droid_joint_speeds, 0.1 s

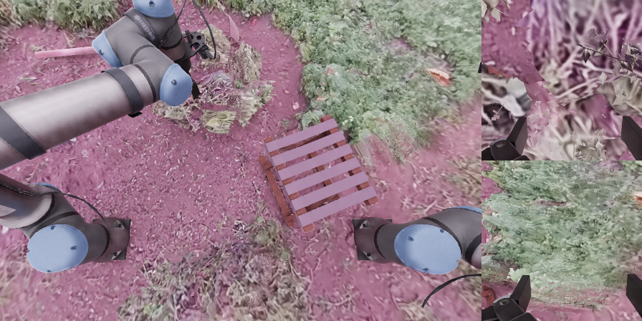R joints -73 -55 -112 -77 82 15, 375 -539 411, 46 0 -89, -2 -100 -1, 88. L joints 47 -73 98 -114 -90 12, 517 184 144, 0 0 -100, -82 -57 0, 88. Camera 86 -6 760, 26 1 -97, 0 -100 -1

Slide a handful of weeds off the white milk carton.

[0.00, 0.00, 0.00, 0.00, 0.00, 0.00, 0.00, -0.01, 0.02, 0.15, -0.19, 0.00, -0.01, 0.46]
